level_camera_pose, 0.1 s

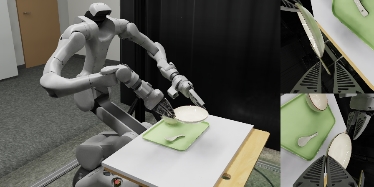R 162 577 1262, 72 69 9, 68 -73 9, 5. L 329 565 1363, 48 36 -80, 29 80 53, 39. Base. Camera 750, 0 34 94, 100 0 0
R540644566572569509568427509005 L582641591548536420529580553039 B500500500

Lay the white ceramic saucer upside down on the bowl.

R540644566572569509568427509000 L584640584548532418543573554040
